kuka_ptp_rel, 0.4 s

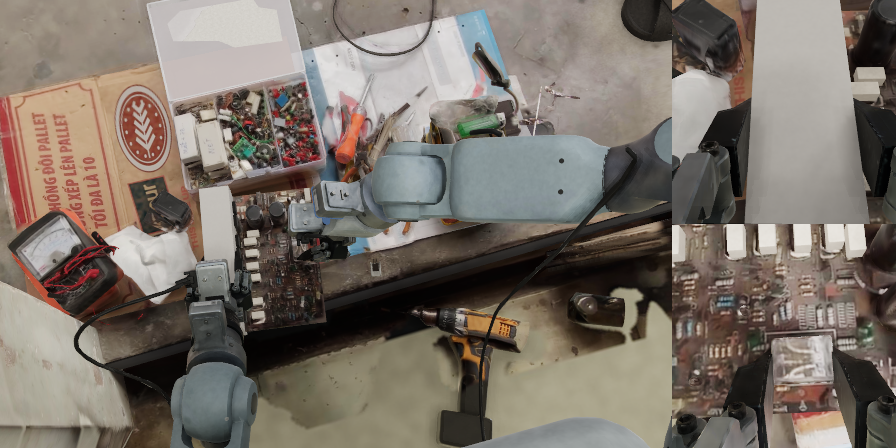R joints 7 63 -80 83 55 -27 -18, 445 52 79, 7 49 -87, 99 -14 0, 29. L joints 81 -71 -17 -109 -21 35 -13, 455 172 100, 76 -11 -64, -14 -99 0, 44. Camera 116 83 1327, 27 -7 -96, -26 -97 0

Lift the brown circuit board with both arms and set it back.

R: PTP_REL {A1 -0.32, A2 0.14, A3 -0.11, A4 -0.36, A5 -0.18, A6 0.30, A7 0.08}
R: GRIP(0.0)
L: PTP_REL {A1 0.03, A2 -0.03, A3 0.18, A4 0.60, A5 0.15, A6 -0.68, A7 0.08}
L: GRIP(0.0)
